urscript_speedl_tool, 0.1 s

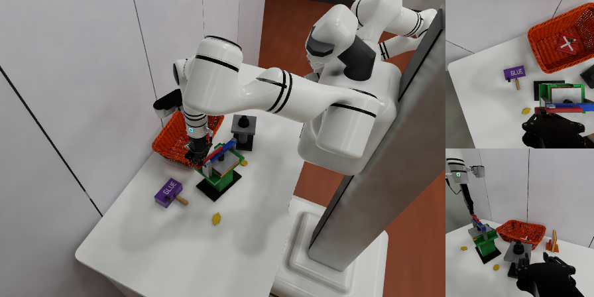R 178 720 846, -90 42 -11, -12 0 99, 39. L -70 699 532, -1 100 1, 69 0 72, 0. Camera 912, 0 77 64, 100 0 0

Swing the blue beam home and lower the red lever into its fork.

speedl(in_tool([0.000, 0.000, 0.000, 0.00, 0.00, 0.00]), a=5) # right
rq_move(94) # right
speedl(in_tool([-0.010, -0.014, -0.073, 0.01, 0.01, -0.03]), a=5) # left
rq_move(255) # left
